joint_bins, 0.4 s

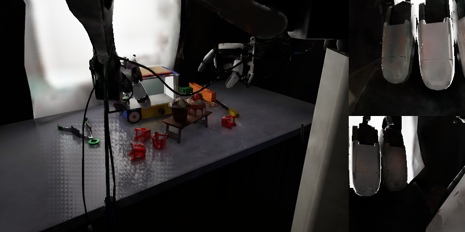R joints -54 -47 55 4 55 -34, 421 -147 146, -5 88 -47, -93 -21 -29, 97, tips 37 132 69, 37 6 77, 27 74 5, 41 73 -7, 56 69 -19. L joints 53 -54 63 -5 -59 47, 456 141 136, -7 -86 -50, 81 -34 47, 94, tips 27 -134 76, 32 -12 81, 19 -74 13, 33 -75 -3, 47 -74 -14. Camera -288 583 412, 73 -56 -38, -61 -79 0

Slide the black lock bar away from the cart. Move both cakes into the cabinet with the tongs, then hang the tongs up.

130 130 133 92 118 124 219 129 125 128 129 131 128 128 128 128 128 128 128 128 128 128 144 135 143 164 110 124 255 128 128 128 128 128 128 128 128 128 128 128 128 128 128 128
